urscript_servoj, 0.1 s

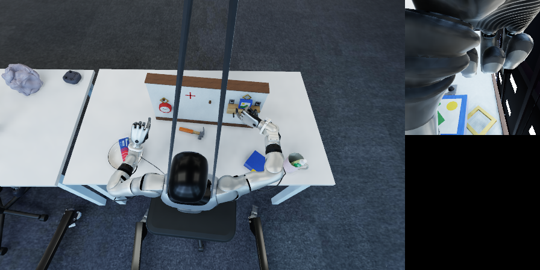R joints -68 -81 84 22 -79 9 -58, 404 -221 260, 86 1 -51, -1 100 -1, 71, tips -33 52 135, -31 142 129, -32 75 77, -47 78 73, -57 81 60. L joints 9 62 -18 -5 44 11 65, 311 236 219, 93 -34 -17, 10 -22 97, 35, tips 12 74 133, 10 121 131, 14 81 76, 29 84 75, 42 84 66. Camera -196 -47 1057, 48 3 -88, 9 -100 2
servoj([-1.1932, -1.4113, 1.4683, 0.3767, -1.3827, 0.1622, -1.0062]) # right
rq_move(38) # right
set_thumb([-0.033, 0.052, 0.135]) # right
set_index([-0.031, 0.142, 0.129]) # right
set_middle([-0.032, 0.075, 0.077]) # right
set_ring([-0.047, 0.078, 0.073]) # right
set_little([-0.057, 0.081, 0.060]) # right
servoj([0.1560, 1.0792, -0.3164, -0.0814, 0.7601, 0.1903, 1.1404]) # left
rq_move(151) # left
set_thumb([0.012, 0.074, 0.133]) # left
set_index([0.010, 0.121, 0.131]) # left
set_middle([0.014, 0.081, 0.076]) # left
set_ring([0.029, 0.084, 0.075]) # left
set_little([0.042, 0.084, 0.066]) # left

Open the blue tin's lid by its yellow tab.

servoj([-1.1866, -1.4603, 1.4660, 0.3002, -1.3809, 0.1759, -0.9804]) # right
rq_move(28) # right
set_thumb([-0.033, 0.053, 0.135]) # right
set_index([-0.031, 0.141, 0.129]) # right
rq_move(147) # left
set_thumb([0.013, 0.074, 0.132]) # left
